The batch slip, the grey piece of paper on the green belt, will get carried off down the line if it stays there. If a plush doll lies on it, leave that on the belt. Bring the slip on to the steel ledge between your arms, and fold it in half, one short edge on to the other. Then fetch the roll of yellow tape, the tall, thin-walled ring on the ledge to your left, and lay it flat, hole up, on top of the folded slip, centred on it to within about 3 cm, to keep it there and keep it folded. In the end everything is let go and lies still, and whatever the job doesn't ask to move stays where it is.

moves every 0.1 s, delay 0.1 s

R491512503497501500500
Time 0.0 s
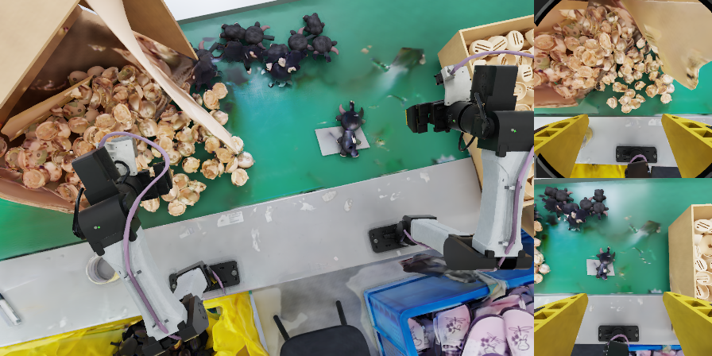C581 R594703324489588546598501521094 L427702288489588545598501521094

R483525506493502499500
R471544511488505498500
R463555516485507498500
R461562519484510497493
R462562520485512497493
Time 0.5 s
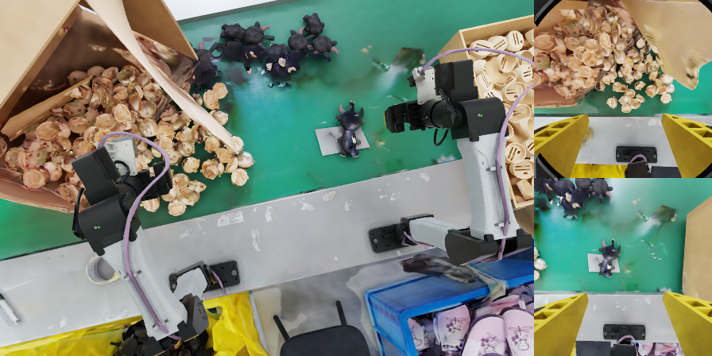C581 R584717326491594533598502522093 L427702288489588545598501521094

R465562518486513497494
R466563517486513497500
R471566514485513497500
R474570511485512497500
R482564507486510497495
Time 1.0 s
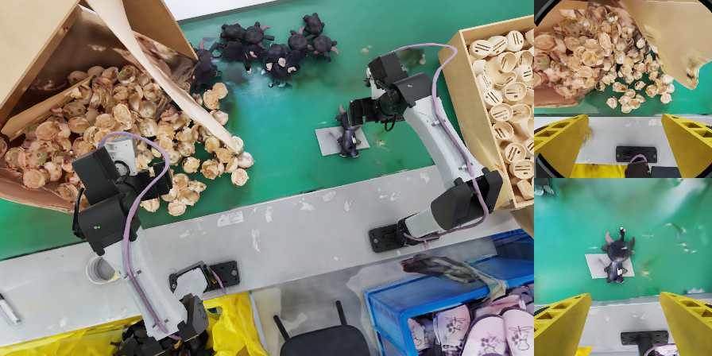C581 R569744333497599511599501511086 L427702288489588545598501521094

R487557503488509498495
R491541501492506499500
R493531499495504500500
R494518497497502500500
R495511496
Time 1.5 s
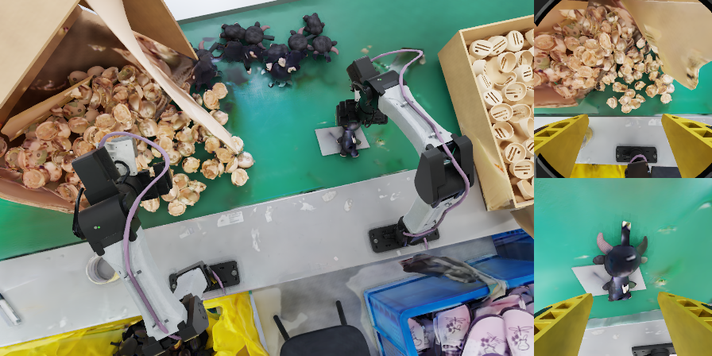C581 R565762336500600501600499503082 L427702288489588545598501521094

R497507494
R499506493496501499500
R500506492496501499500
R500506491496501499500
R500505492496500499500
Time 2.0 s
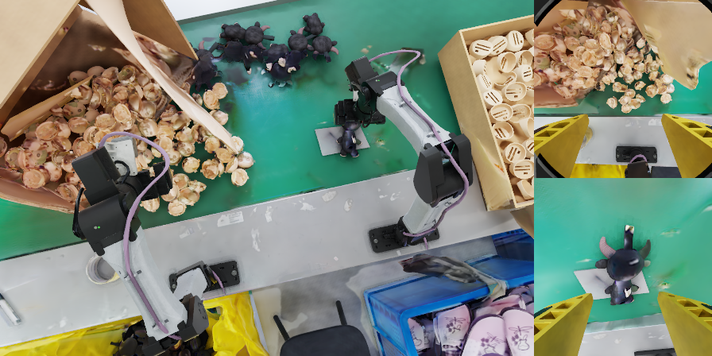C581 R564763337500600502600500502082 L427702288489588545598501521094

R500504493497500499500
R501502496
R501500497
R501499498
hold
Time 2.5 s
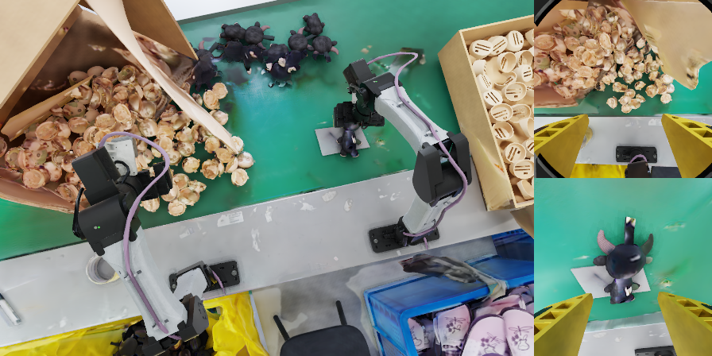C581 R564765335501600499600499502082 L427702288489588545598501521094

hold
hold
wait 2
R499512499500502500495
R497524497500504500495
R497534498500504501494
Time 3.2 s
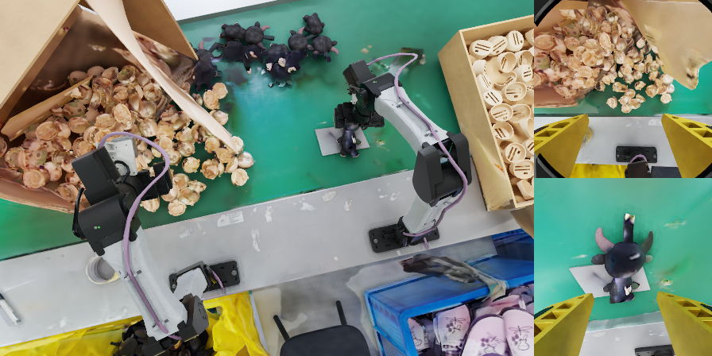C581 R564766334501600498600499501079 L427702288489588545598501521094

R496538502501504501494
R495531507503503502494
R495523510504502502500
R495512510505501502494
R495505509504500502494
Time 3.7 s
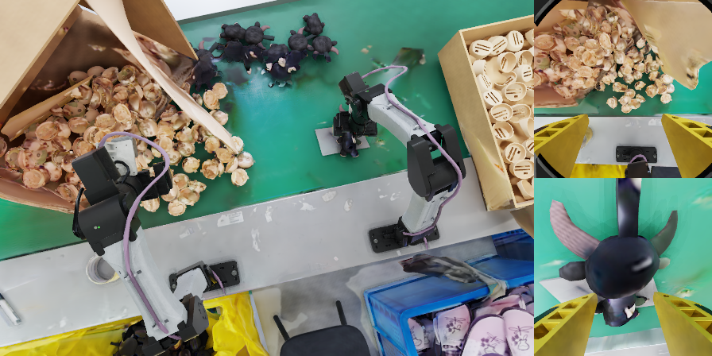C581 R564778332502600495600498497069 L427702288489588545598501521094

R496502507503500501494
R497501505502500501494
R498501505502500501494
R498501505502500501494
R499501504501500501494
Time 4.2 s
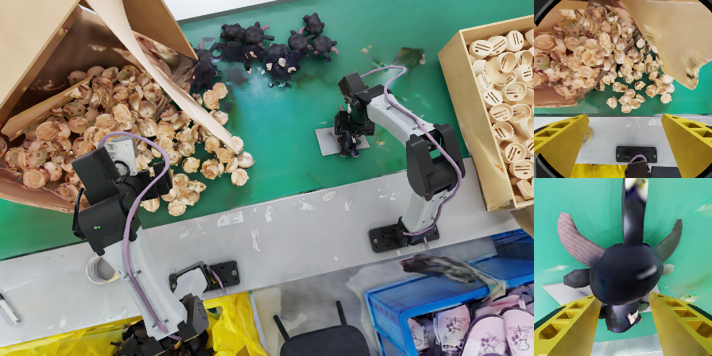C581 R564779333501600498600499497058 L427702288489588545598501521094

R499501502501500500494
R500501501500500500494
R500500501500500500494
R500500500500500500494
R500500500500500500494
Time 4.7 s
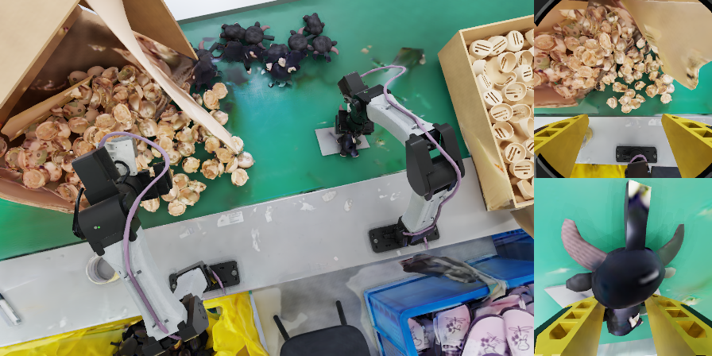C581 R563779334500600498600500497047 L427702288489588545598501521094

R500499500500500500494
R500499500500500500494
R500499500500500500494
R500499500500500500494
R500499500500500500494
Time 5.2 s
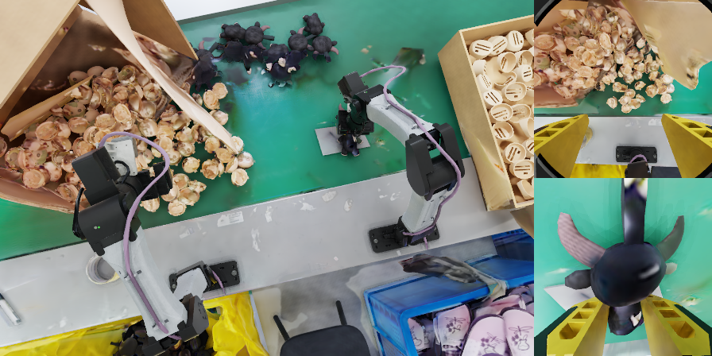C581 R563779334500600498600500497037 L427702288489588545598501521094

R500499500500500500494
R500499501501500500494
R500499500500500500494
R500499500500500500494
R500499500500500500494
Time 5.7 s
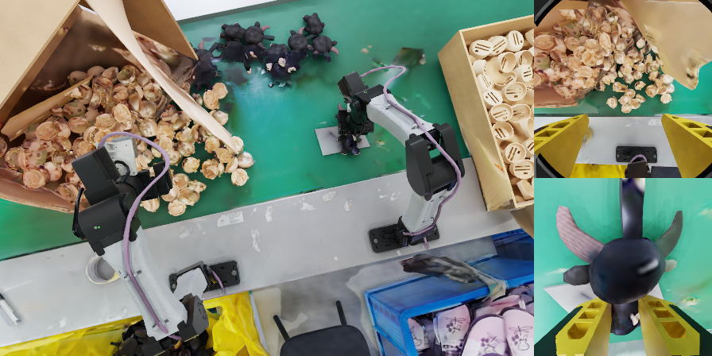C581 R563779334500600498600500497029 L427702288489588545598501521094

R500499500500500500494
R500499501500500500495
R500499500500500500507
hold
hold
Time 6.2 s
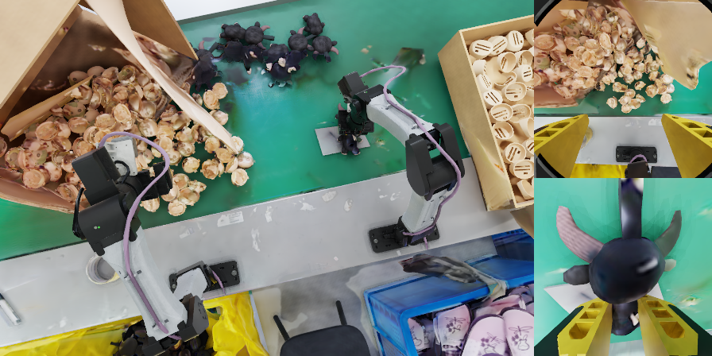C581 R563779334500600498600500497028 L427702288489588545598501521094

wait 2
R500489500
R500479500
R500468515
R499461529
R499469546
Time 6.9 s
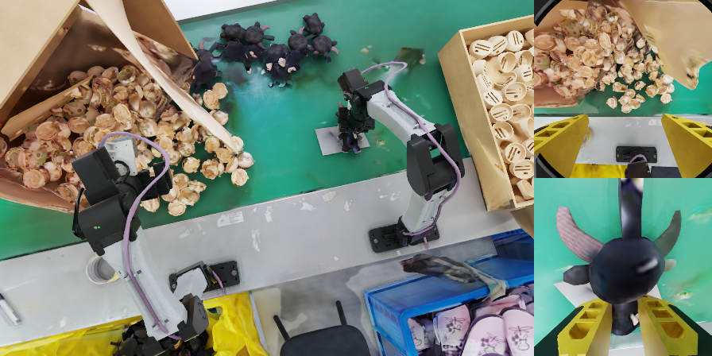C581 R562774336500600498600500497028 L427702288489588545598501521094

R503489551
R508513548495499497500
R508524545493498497500
R506530528495498498500
R505532514496498499500
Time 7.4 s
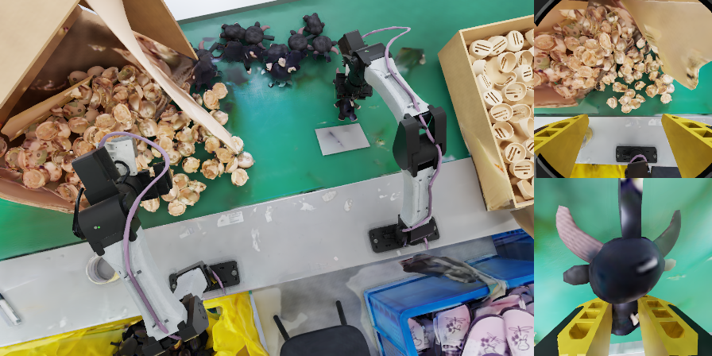C581 R561771360499600502600501496028 L427702288489588545598501521094

R506529499497498499500
R505526499
R504521500
R504515502
R504511503
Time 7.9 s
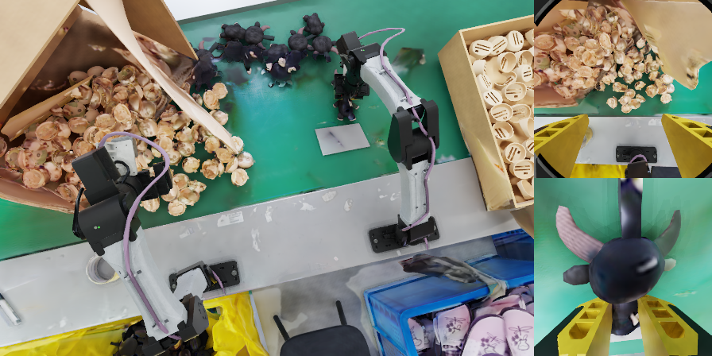C581 R561778361500600499600500497028 L427702288489588545598501521094

R504510501
R504510500
R505510500
R504508500
R503506500
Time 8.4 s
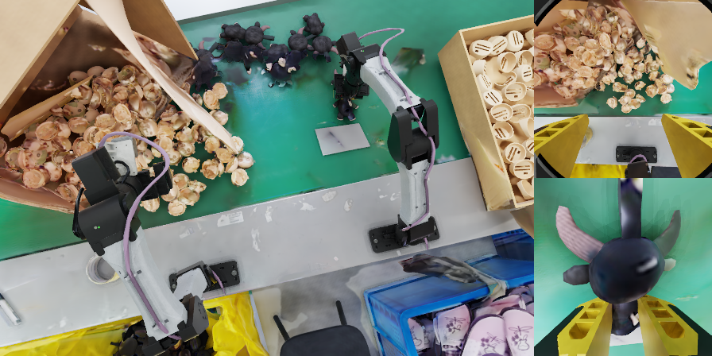C581 R561779362500600499600500497028 L427702288489588545598501521094

R501503500
hold
hold
hold
R500501499499500499540
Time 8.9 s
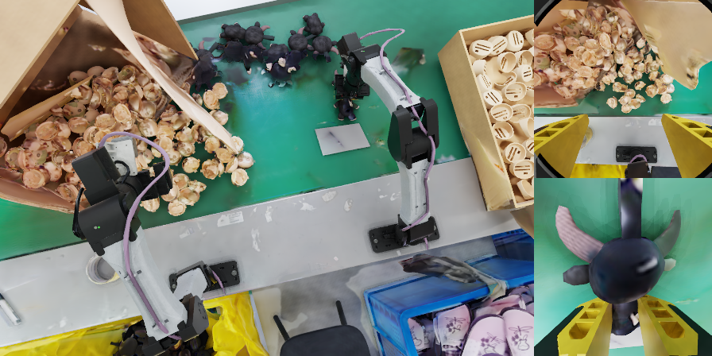C581 R562780362500600499600500498028 L427702288489588545598501521094

R500501499499500499540
R500500499499500500524
R500497500
R500495501
R500495501
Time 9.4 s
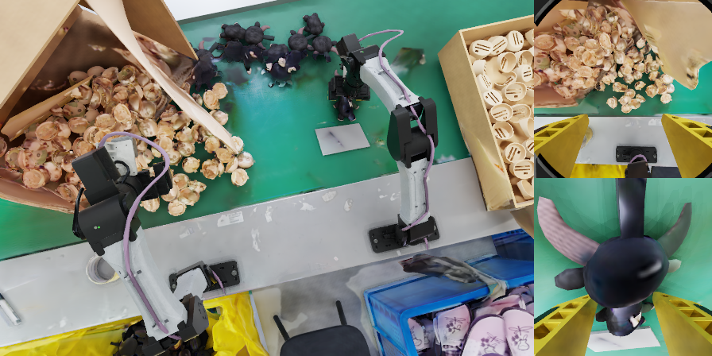C581 R562781361500600498600500498069 L427702288489588545598501521094

R500495501
R499495502
R499483503
R499472503
R496452497501499500500
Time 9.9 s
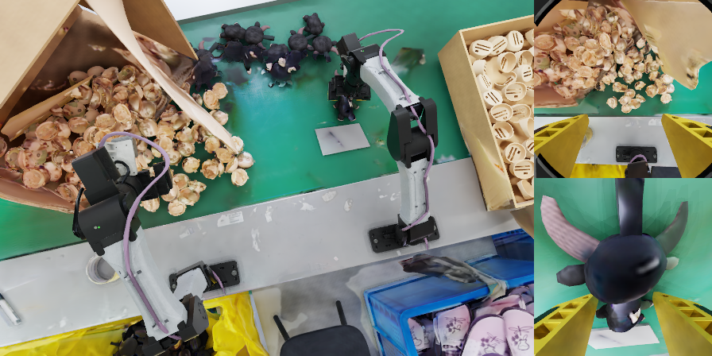C581 R562780361501600497600499498069 L427702288489588545598501521094

R494438488501497500500
R483447466500493500495
R473459448501490500495
R462478433500487500494
R457493431500487500494
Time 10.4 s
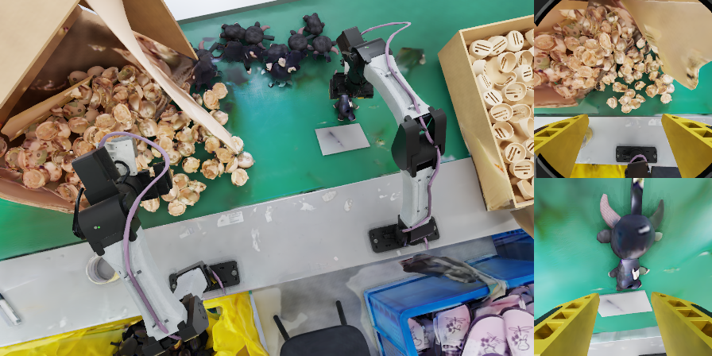C581 R558764353501600497600499504064 L427702288489588545598501521094

R458501438502488501494
R460503443504490502494
R468511460505493503494
R476519475505494503494
R486523493505498503494
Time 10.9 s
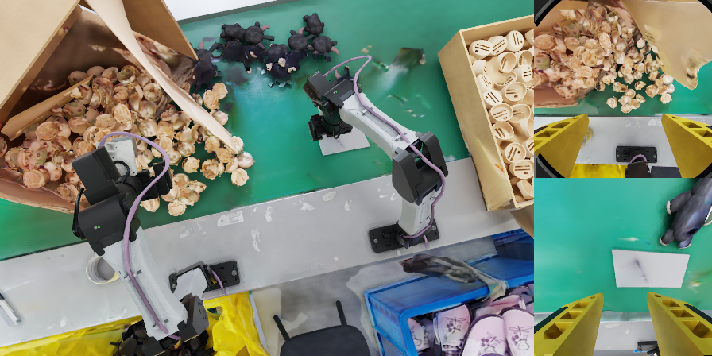C581 R543766326503600495597498525053 L427702288489588545598501521094

R493523501504501503494
R494515504504502503494
R495510503503502502494
R497507501502502501494
R499506499501502500494
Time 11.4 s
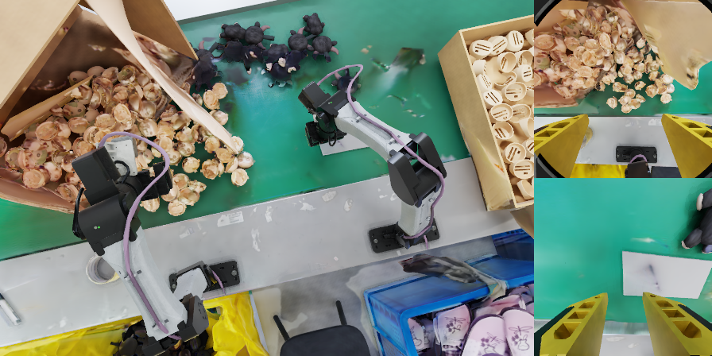C581 R540771326500600498596500527043 L427702288489588545598501521094

R500506498500501500495
R500506497
R500504498
R500503499
hold
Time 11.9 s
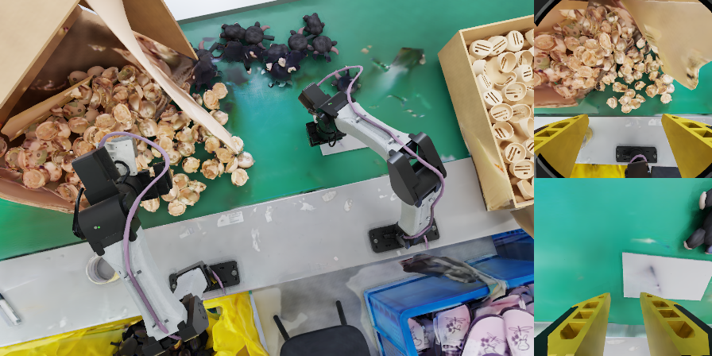C581 R540773326500600498597500526037 L427702288489588545598501521094

hold
hold
hold
R501514500
R502527501500499499500
R502531501
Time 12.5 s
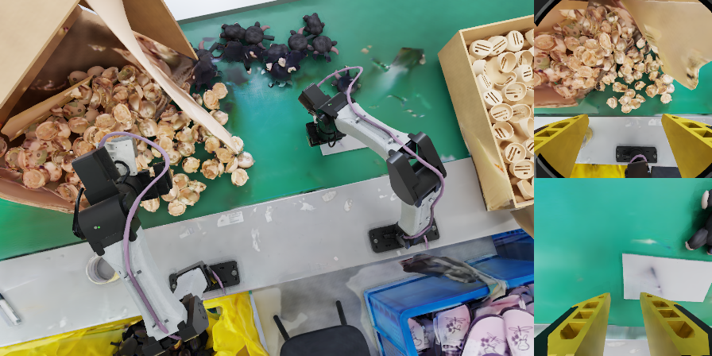C581 R540775326500600498597500525037 L427702288489588545598501521094

R500526502
R497513505502498502500
R496506506503498502500
R497506505502498502463
R497506505502498501463
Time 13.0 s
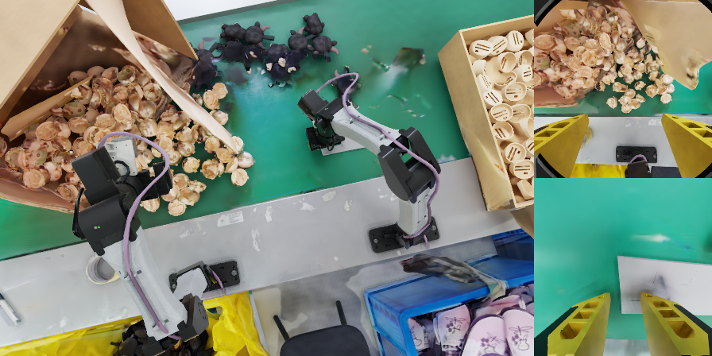C581 R542781324502600496597499525027 L427702288489588545598501521094

R494507503501498503484
R498506501501498501493
R499506501500498500493
R499506501500498500493
R499505501
R499505501
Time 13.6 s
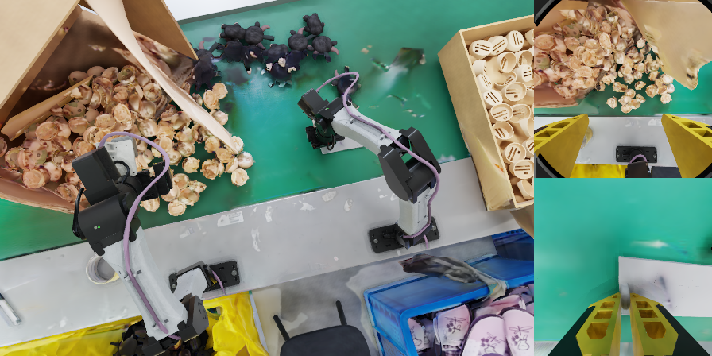C581 R541782325501600498597499526008 L427702288489588545598501521094

R499505501
R500505501
R500505501
R500505500
R499505500
R499505500
R500505501
R500505501
R500505501
R499505500
R499505500
R499491499
R499478498
R497453493
R494428488
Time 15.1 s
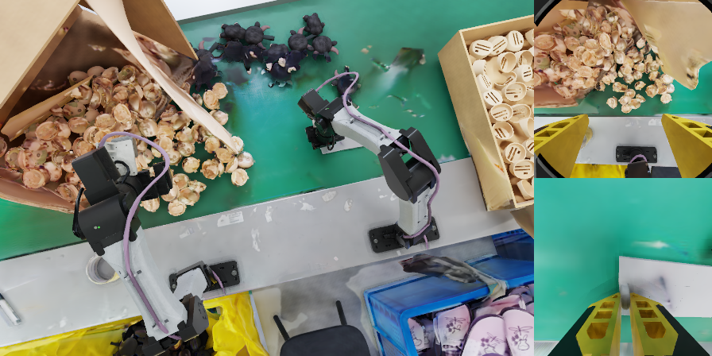C581 R541781325501600498596499527008 L427702288489588545598501521094

R489408477
R487397467
R488402451
R491412440498504498493
R491426427497505497493
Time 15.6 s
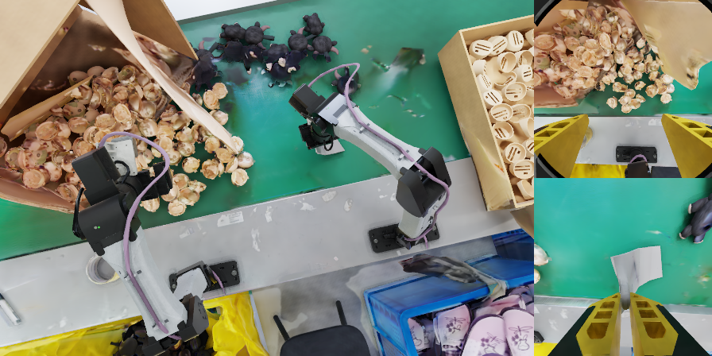C581 R532754318498600501595501531008 L427702288489588545598501521094

R489435420497506497493
R488447417498506497493
R488456418499507498493
R488467421499508499493
R488474424500509500493
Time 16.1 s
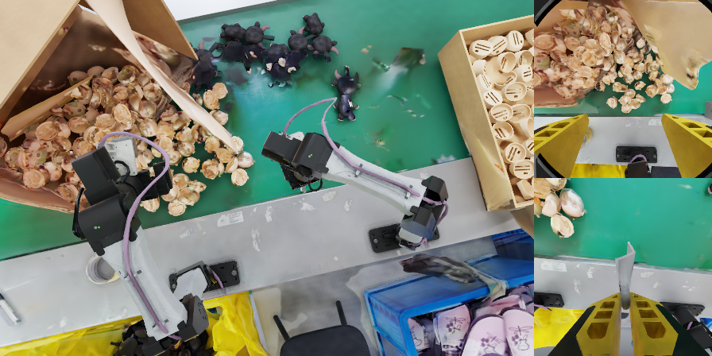C581 R520738288501600499594499534008 L427702288489588545598501521094

R488477431500510501493
R488479438500510501493
R490483450500510501493
R493490459500509500493
R498498471500508499493
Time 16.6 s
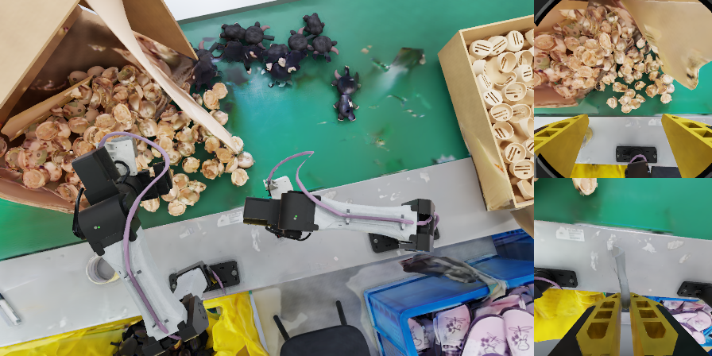C581 R511735261500600499594500533008 L427702288489588545598501521094

R500502480500507499493
R503513490501506501493
R507526496501505500493
R510533500501504501493
R507528501501503505493
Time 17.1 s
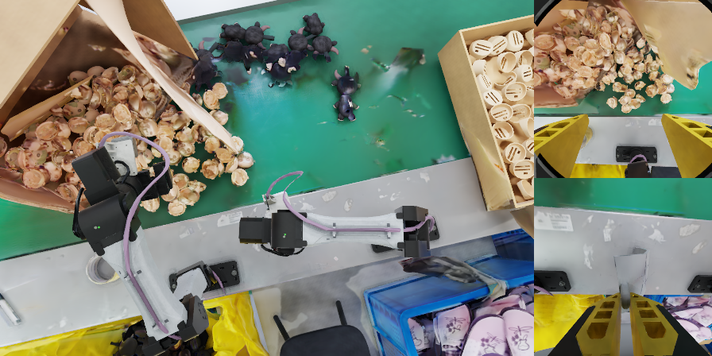C581 R512747255507600499596494529008 L427702288489588545598501521094

R504523502501503508493
R502521503501503509493
R498506503501503509493
R494493502501503509493
R492483502501502508493
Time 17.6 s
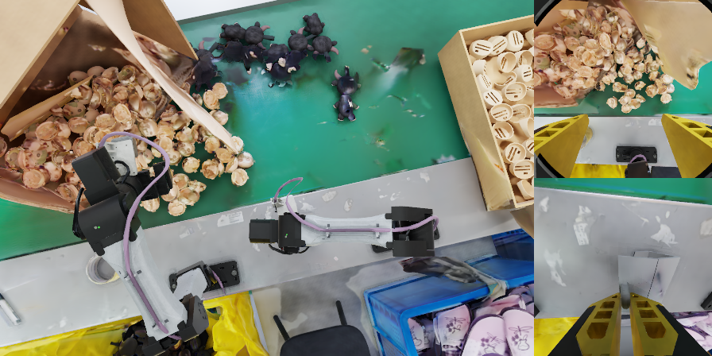C581 R516763254508600499596493529008 L427702288489588545598501521094

R495480502501502506493
R500481501501502504493
R501481501501502504493
R502483501501502503493
R502488502
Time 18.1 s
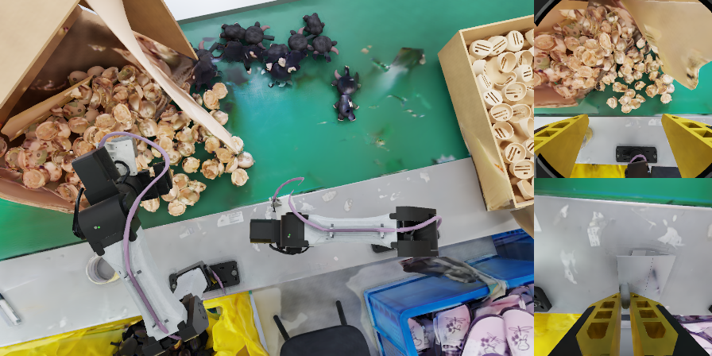C581 R514761255501600499596499528008 L427702288489588545598501521094

R502495501
R501499501
hold
hold
hold
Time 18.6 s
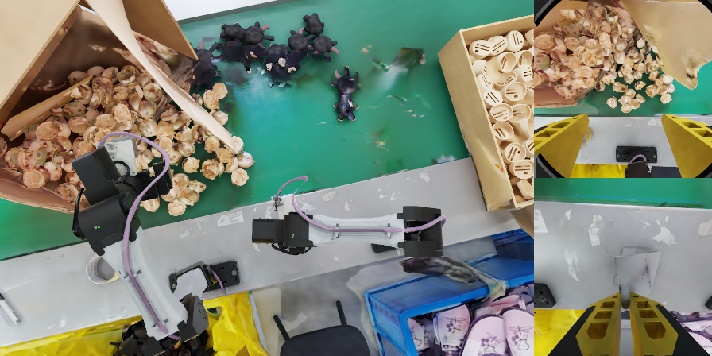C581 R515758255501600499596499527008 L427702288489588545598501521094

hold
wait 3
R500513502
R500525503
R501536503
R502543504
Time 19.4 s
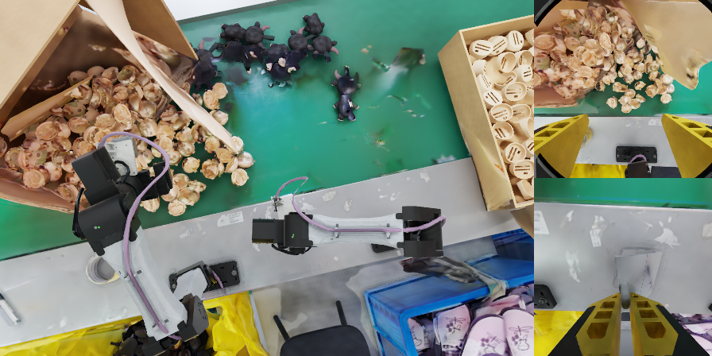C581 R515761255500600500596500527008 L427702288489588545598501521094

R500537504
R498529504
R497518503
R498512502
R500509502
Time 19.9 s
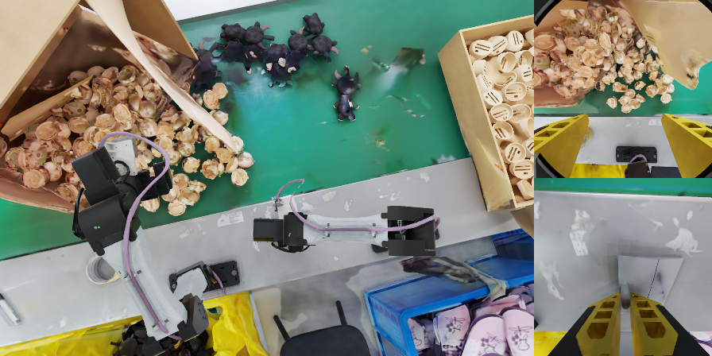C581 R515771256501600500597500526008 L427702288489588545598501521094

R503509502
R504509502
R505509502
R505507502
R503504501
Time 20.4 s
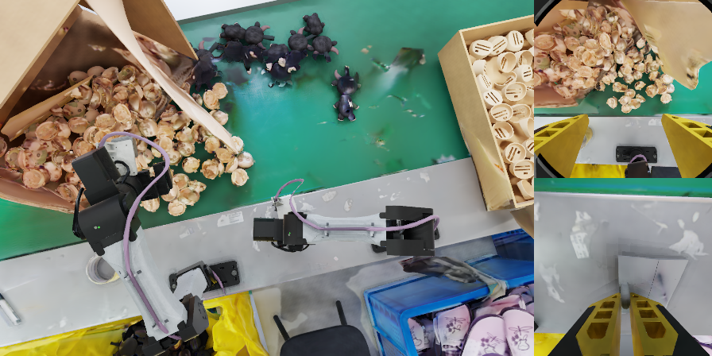C581 R515772256500600500597500526008 L427702288489588545598501521094

hold
hold
hold
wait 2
R501501499499500500523 L493509490497500499500
R501501500499500500523 L487518480494500499500
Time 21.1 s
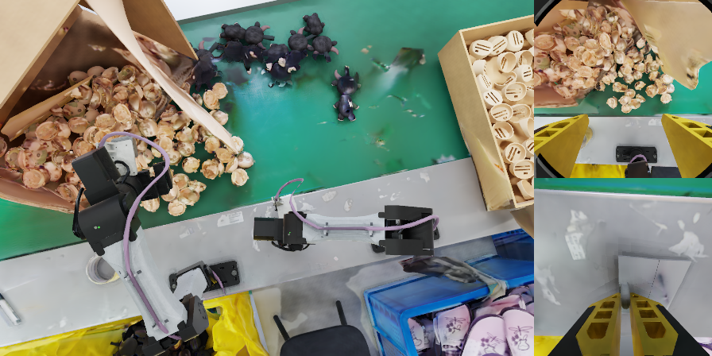C581 R515773256501600500596499527011 L426702288489589545598501521094

R500493500499500500517 L478532465490501497500
R499484499 L475539455488503497500
R500466500 L474543450487504496485
R500449501 L476544450487507496485
R516441515 L477544451487508495480
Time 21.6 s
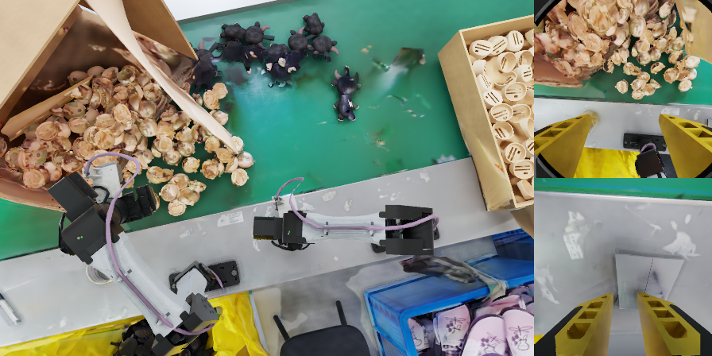C581 R516770257503600500596498527030 L414717272490595530596501527084

R534441528 L477544452487509496488
R554454541 L476545453487509496482
R563469545 L474548454486509496488
R566481545499497496500 L472551454485508496482
R563484544499495497500 L472552453485508497487
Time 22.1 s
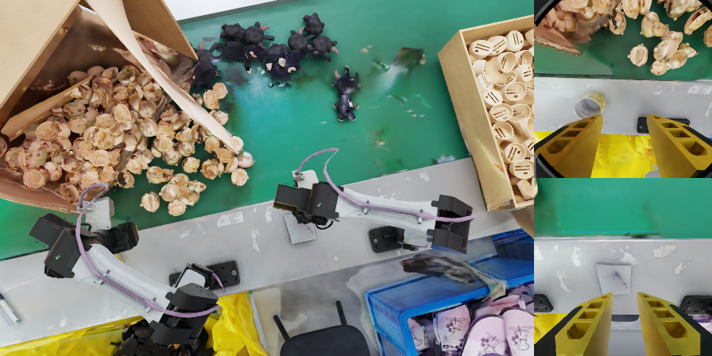C581 R529753272499600500598501522030 L404736252498599513597498526054

R560483544499494499500 L475546458488507499490
R559482544500493500500 L477540463492507500500
R558482544500492500500 L482529473495506501500
R558483543500491500500 L486522479497505501500
R550485536499490500500 L492513489499505500500
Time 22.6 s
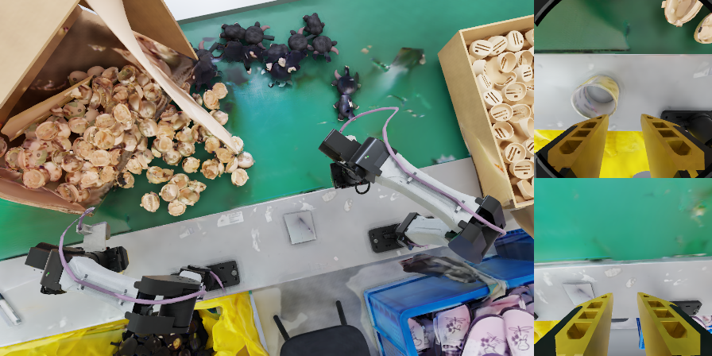C581 R554748293501600499598500518030 L394752237500600501597499523041

R541485530500490501500 L497508494499504499500
R527485522501490502500 L501505497500503498500
R518486518502491502500 L504504498499502497500
R508489510501492501500 L506504497499501496500
R502491505501494501500 L507504497499501496500
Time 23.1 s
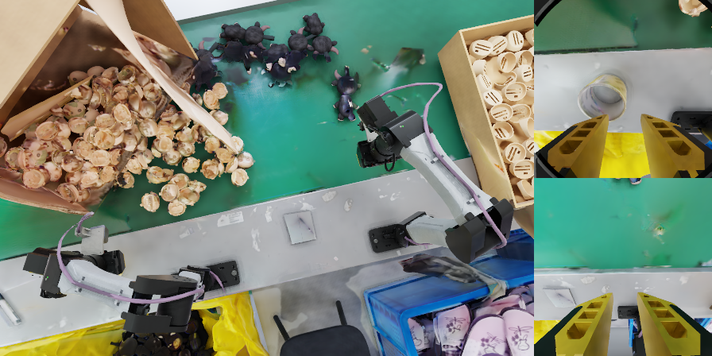C581 R570745304501600498597499523030 L392754236498600500598502520041

R498493501501496501500 L506503498499500496500
R498493500 L506502498500500497500
R498493501 L505501498
R498493501 L504500499
R498493501 L503500500
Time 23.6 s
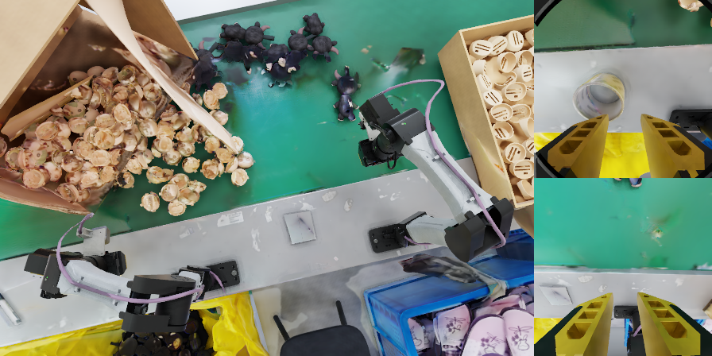C581 R570745305501600498596499526030 L393755235500600500598500519041

R498495500
R499497499
R499498499
R499498500
hold
hold
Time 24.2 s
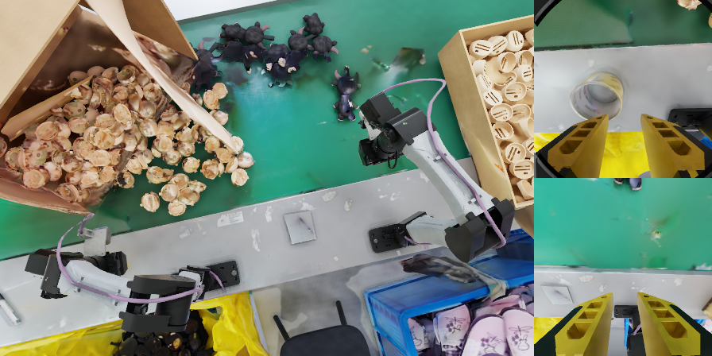C581 R570744305501600498596500527030 L393755235501600500598499519041

hold
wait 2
L497510500500499500495
L495521498500498500495
L494531498500498501493
L491536498500498502495
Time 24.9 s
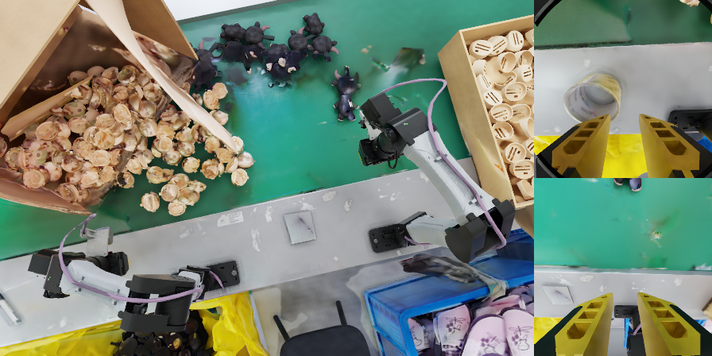C581 R570743305501600499596500527030 L394758234503600499598497520036

L489529500500499503500
L488522501501499504500
L488512501501499504495
L490506500500499503495
L492503500500500502492
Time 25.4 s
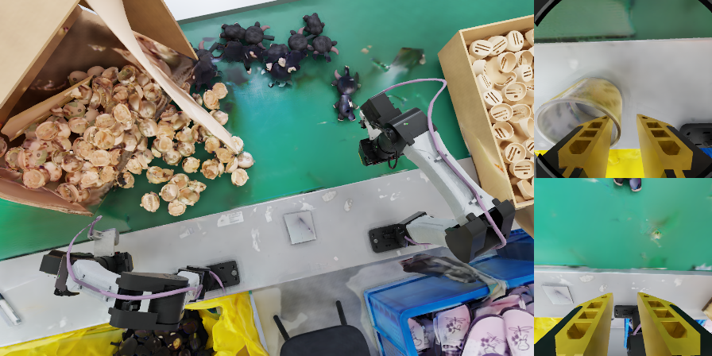C581 R570743305501600499596500527030 L394767234502600500598498521029

L493503500500500501492
L494503500500500501492
L494503500500500501492
L495501500500500501492
L496500500500500501494
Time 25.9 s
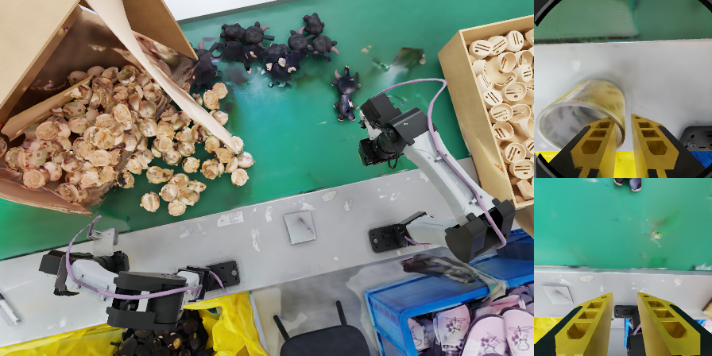C581 R570743305501600499596500527030 L393768234502600500598498521014

L497499500500500501495
L498499500500500501495
L499499500500500500495
L498499500500500501495
L499499500500500500495
